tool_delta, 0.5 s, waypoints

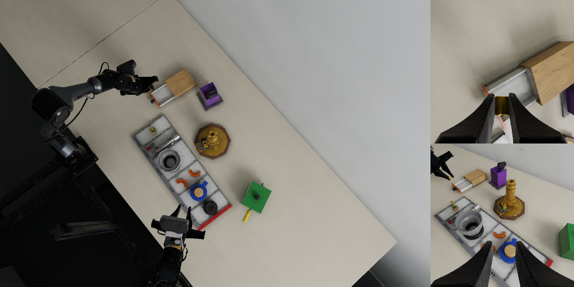R -95 1129 14, 18 57 80, 97 0 -22, 25. L -258 1315 492, 38 90 21, 89 -42 20, 16. Camera 1387, 0 98 20, 100 0 0

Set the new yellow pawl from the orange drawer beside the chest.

R500500500500500500501 L503488494499487464497
